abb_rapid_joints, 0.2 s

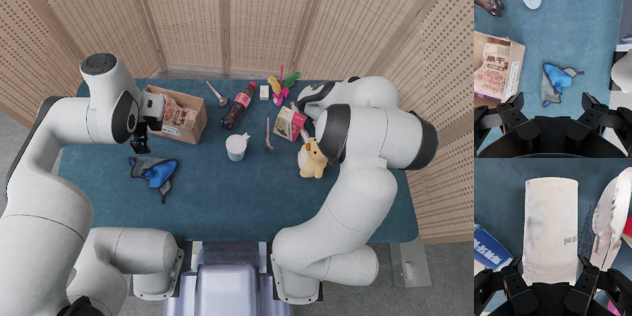R joints -11 28 -1 -128 24 165 86, 566 -376 36, 20 6 -98, -26 97 0, 71. L joints 0 -40 0 -153 -1 112 46, 329 244 311, -2 -1 -100, -100 0 2, 85. Camera -15 -27 1081, 35 0 -94, 3 -100 1
T_ROB_R: MoveAbsJ [-10.5,28.1,-1.0,-128.0,24.1,165.4,85.7], vmax, fine, tool0;
T_ROB_R: g_MoveTo 70.6;
T_ROB_L: MoveAbsJ [-0.3,-39.7,-0.3,-153.3,-1.2,112.2,45.5], vmax, fine, tool0;
T_ROB_L: g_MoveTo 84.9;

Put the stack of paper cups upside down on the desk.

T_ROB_R: MoveAbsJ [-9.4,25.0,-2.5,-128.7,22.9,163.0,87.1], vmax, fine, tool0;
T_ROB_R: g_MoveTo 30.8;
